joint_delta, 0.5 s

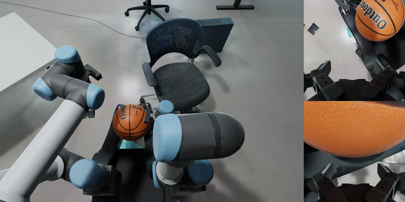R joints -178 -86 152 -160 -78 -75, 298 -56 610, 6 20 -98, 98 -21 2, 85. L joints -204 -116 117 -89 -90 18, 323 257 904, -3 2 -100, -66 -75 0, 85. Camera -123 -32 1622, 51 -2 -86, -3 -100 0

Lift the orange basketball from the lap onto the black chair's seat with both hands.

R501501502500500500500 L501510509479497518500
